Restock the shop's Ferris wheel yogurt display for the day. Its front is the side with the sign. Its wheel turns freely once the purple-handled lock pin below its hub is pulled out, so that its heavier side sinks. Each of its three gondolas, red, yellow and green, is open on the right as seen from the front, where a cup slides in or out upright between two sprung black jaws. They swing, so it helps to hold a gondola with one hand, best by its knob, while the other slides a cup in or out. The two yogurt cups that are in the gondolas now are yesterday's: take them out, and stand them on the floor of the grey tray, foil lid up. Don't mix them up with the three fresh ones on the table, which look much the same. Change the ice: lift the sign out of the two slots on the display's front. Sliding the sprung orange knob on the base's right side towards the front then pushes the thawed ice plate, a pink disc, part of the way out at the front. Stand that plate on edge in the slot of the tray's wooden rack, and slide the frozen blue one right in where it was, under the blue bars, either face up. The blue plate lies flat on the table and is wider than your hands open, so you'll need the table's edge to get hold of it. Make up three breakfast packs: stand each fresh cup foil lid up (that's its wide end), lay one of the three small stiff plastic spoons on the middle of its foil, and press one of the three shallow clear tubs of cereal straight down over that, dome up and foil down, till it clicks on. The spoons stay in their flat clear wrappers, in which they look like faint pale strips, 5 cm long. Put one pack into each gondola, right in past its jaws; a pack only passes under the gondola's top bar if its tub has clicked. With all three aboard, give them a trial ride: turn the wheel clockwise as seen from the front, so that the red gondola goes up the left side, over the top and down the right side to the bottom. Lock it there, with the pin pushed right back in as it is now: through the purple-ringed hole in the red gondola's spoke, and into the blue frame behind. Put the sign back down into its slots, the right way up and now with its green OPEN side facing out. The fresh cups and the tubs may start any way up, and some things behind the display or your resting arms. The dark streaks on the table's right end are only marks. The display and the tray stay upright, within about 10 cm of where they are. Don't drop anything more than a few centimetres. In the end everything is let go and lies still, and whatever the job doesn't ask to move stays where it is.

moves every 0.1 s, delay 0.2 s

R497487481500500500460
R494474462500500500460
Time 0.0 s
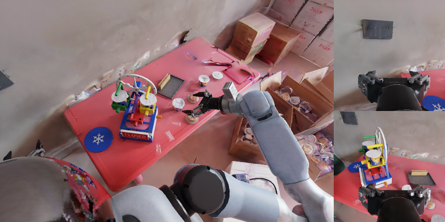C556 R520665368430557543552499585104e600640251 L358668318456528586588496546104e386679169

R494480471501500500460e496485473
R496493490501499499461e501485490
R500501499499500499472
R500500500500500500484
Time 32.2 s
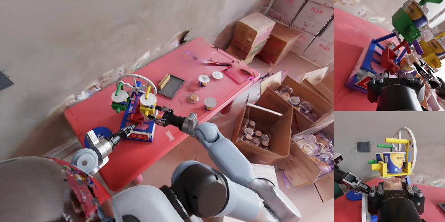C556 R475683370411508546546501589054e588668258 L460698358550541576570429492019e377681224

L500501499500500501485
L500501500500500500485
hold
hold
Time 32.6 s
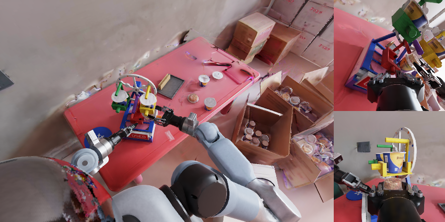C556 R475683370411508546546501589054e587669259 L460698358550541576570429492016e376680225

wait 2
R496501500
R492501501
R490501502
R491501501
R491501501
R490501501
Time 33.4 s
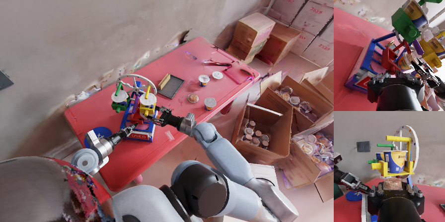C556 R473684371411508546546501589054e587670260 L460698358550541576570429492016e376680224

R489501501
R491500501
R492500501
R492500500
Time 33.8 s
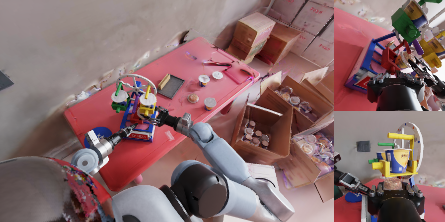C556 R469684371412508546546501589054e586671262 L460698358550541576570429492016e376680224

R491501500
R491501499
R493500499
R494500500
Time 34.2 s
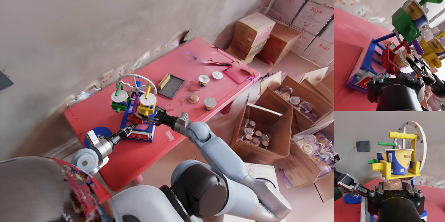C556 R466684372412508546546501589054e585673263 L460698358550541577570429492016e376680224

R494500500
R494500500
R494500500
R494500500
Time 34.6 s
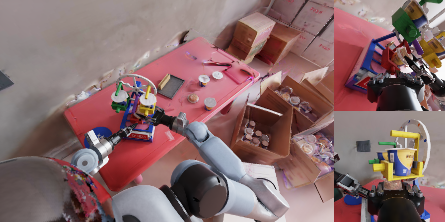C556 R464684372411508546546501589054e584674264 L460698358550541577570429492016e376680224

R494500500
R494500500
R494500500
R494500500
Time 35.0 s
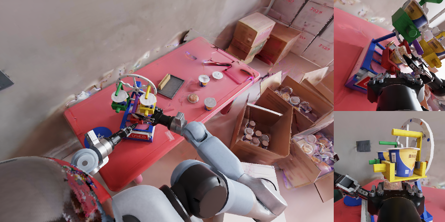C556 R462684372411508546546501589054e583675266 L460698358550541577570429492016e376680224

R495500500
R497500500
hold
hold
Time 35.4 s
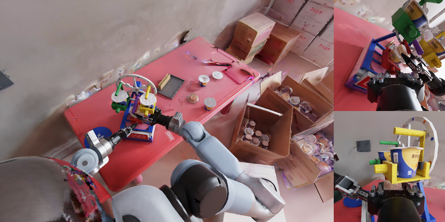C556 R460684372411508546546501589054e583675267 L460698358550540577570429492016e376680224

hold
R500500500500500499514
R500500500500500499512
R500500500500500500510
hold
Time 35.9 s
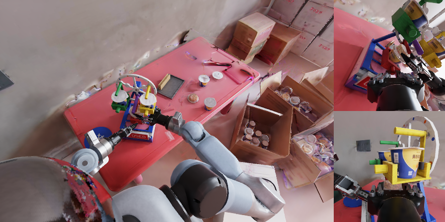C556 R460684372411508546546501589058e583675267 L460698358550540577570429492016e376680224

hold
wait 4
R506500498
R511500497
R512500496
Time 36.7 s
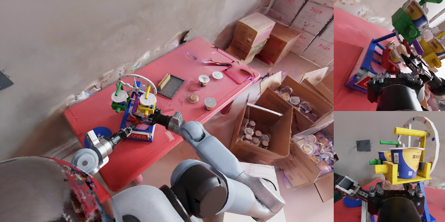C556 R460684372411508546546501589064e583675267 L460698358550540577570429492016e376680224

R511499496
R509499496
R509499497
R508499497
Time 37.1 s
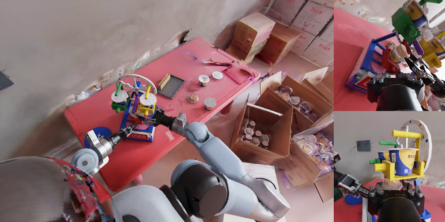C556 R465684371411508546546501589064e585673264 L460698358550540577570429492016e376680224

R507499497
R506499497
R505499497
R505499497
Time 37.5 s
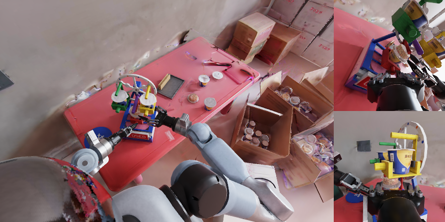C556 R468684370412508546546501589064e586671261 L460698358550540577570429492016e376680224

R505499497
R505499498
R504499498
R502493499500500500471
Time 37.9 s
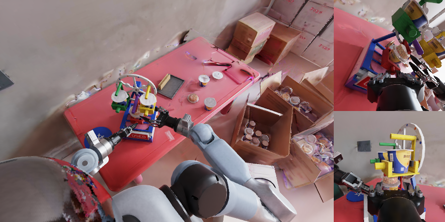C556 R470684369412508546546501589064e586670260 L460698358550540577570429492016e376680224

R500487499500500500471
R499489499500500500479
R500496499500500500494
hold
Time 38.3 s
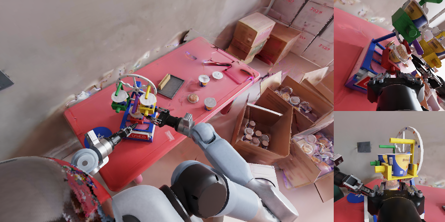C556 R471681369412508546546501589039e587669259 L460698358550540577570429492016e376680224

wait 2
R513514502500497493500e509489506
R542543505498492478500e526465519
R569560512496489468500e536446531
R563546513496491473500e527454529
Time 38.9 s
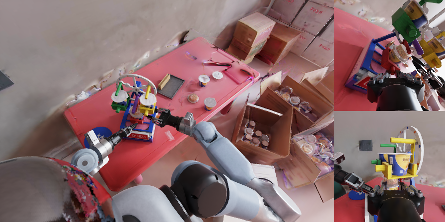C556 R474685369411515542542498591036e589666261 L460698358550540577570429492016e376680224

R533521509498496487500e511478515
R509506502499499497500
hold
hold
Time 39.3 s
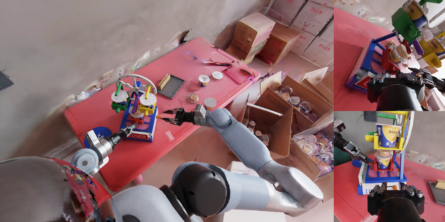C556 R492699372415542532531491595036e598652270 L460698358550540577570429492016e376680224

hold
R515516499497499494500e505489506
R550545499489496481500e513465521
R579561501483495473500e516449536
R570547504487497477500e510457532
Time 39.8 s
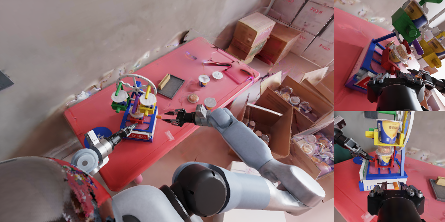C556 R497704371417549528528493596036e599649272 L460698358550540577570429492016e376680224

R536522502494500489500e504480515
R510506500498500497500
hold
hold
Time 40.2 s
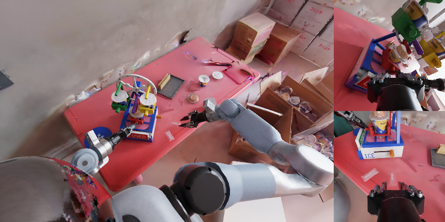C556 R517719372431570517524500597036e603635282 L460698358550540577570429492016e376680224

hold
hold
R498500501
R496501501
R495502501500498500500
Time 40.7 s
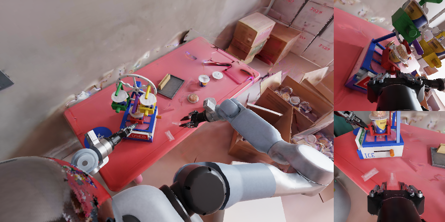C556 R517719372431571516524501597036e603635282 L460698358550540577570429492016e376680224

R495502501
R495502502
R495503501501499500500
R495502502501498500500
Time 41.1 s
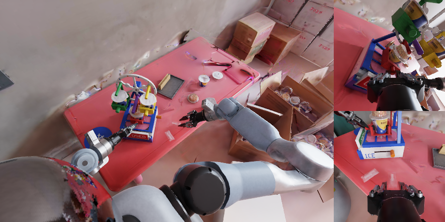C556 R516719372431571515522501598036e603635284 L460698358550540577570429492016e376680224

R496502502
R496502502500498500500
R496502501
R495502502
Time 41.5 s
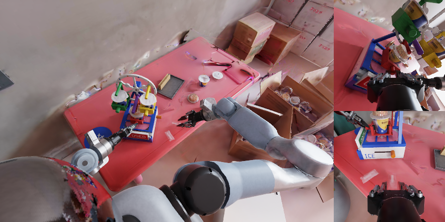C556 R514720373431571514520500598036e602635287 L460698358550540577570429492016e376680224

R495503501500499500500
R495502502500498500500
R497501502
R499502501
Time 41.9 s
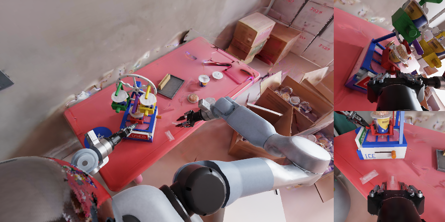C556 R512721373430571512518500598036e602634289 L460698358550540577570429492016e376680224

R499504499
R499504500
R500505500
R500500500
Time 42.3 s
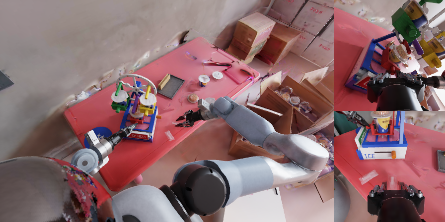C556 R511722374430570512517500599036e602634290 L460698358550540577570429492016e376680224

R500500500
hold
hold
R499501499500500501464
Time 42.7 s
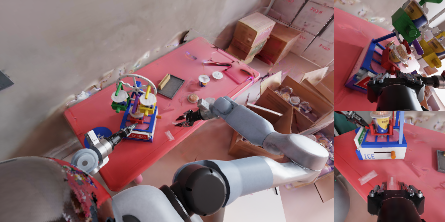C556 R511722374430571512517500598036e601634291 L460698358550540577570429492016e376680224

R499501499500500501464
R500501500500500500475
R501500500500500500483
R501500500500500500483
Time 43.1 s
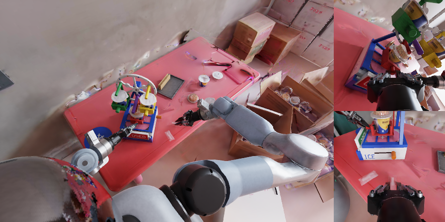C556 R511722374430570512517500599018e601634291 L460698358550540577570429492016e376680224

R501500500500500500483
R501484501
R501467501
R504466510
R510476516
R510490513
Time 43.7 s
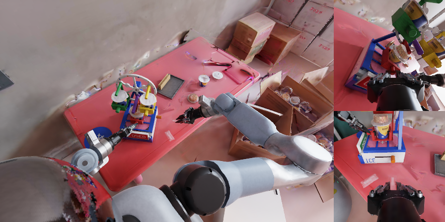C556 R512714374430570511517501599018e602634289 L460698358550540577570429492016e376680224

R504497506
hold
hold
hold
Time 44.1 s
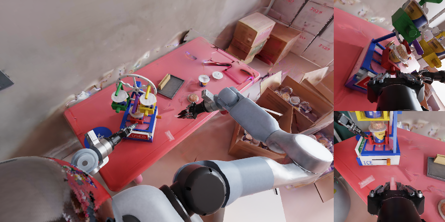C556 R514710378430570512517500599018e602633290 L460698358550540577570429492016e376680224

R501499507501502500490e500500501
R504497525501509501490e499499506
R512494550501518503490e498497512
R523493570501525503490e496496517
R538494583501531502490e495495520
R551494586500534501490e494493522
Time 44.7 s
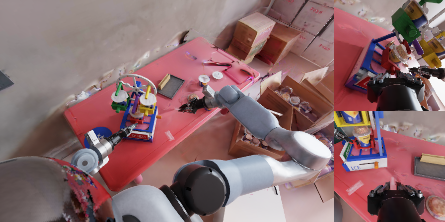C556 R517708392431568525535500594018e601632293 L460698358550540577570429492016e376680224

R563496583499535499490e494492523
R570497574499534498490e493492522
R570497560498531498490e493492520
R564498545497526497490e494492517
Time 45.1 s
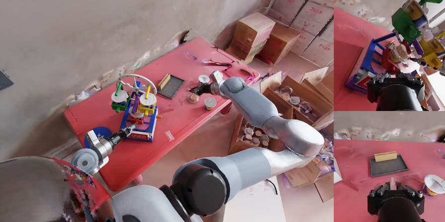C556 R537705426450567555574502567018e599629301 L460698358550540577570429492016e376680224

R551498531498520497490e495494513
R532498517499512498490e497496507
R515501506499505499490e499499502
R504500502
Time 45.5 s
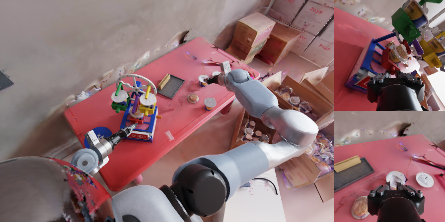C556 R559704443472570566592501538018e597627308 L460698358550540577570429492016e376680224

hold
hold
hold
R498502505 L500500499
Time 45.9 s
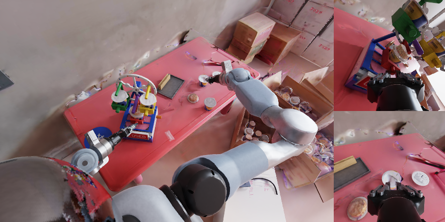C556 R561704444474571566593501536018e596626309 L460698358550540577570429492016e376680224

R496504509
R495505511
R497505510
R498505509
R498504508 L500500499e495495502
